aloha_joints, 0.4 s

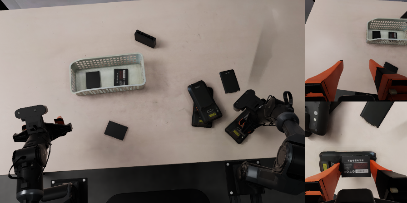R joints -20 88 -26 10 29 -69, 200 -352 35, 13 2 -99, 63 -78 6, 72. L joints 4 51 -29 -1 39 3, 222 319 167, 57 6 -82, 9 -100 -1, 67. Camera 2 17 1105, 26 -3 -96, -10 -99 0
[0.075, 0.897, -0.498, -0.026, 0.683, 0.053, 0.67, -0.348, 1.528, -0.459, 0.167, 0.501, -1.209, 0.72]

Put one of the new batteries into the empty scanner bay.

[0.075, 0.897, -0.498, -0.026, 0.683, 0.053, 0.68, -0.337, 1.524, -0.459, 0.167, 0.502, -1.193, 0.56]
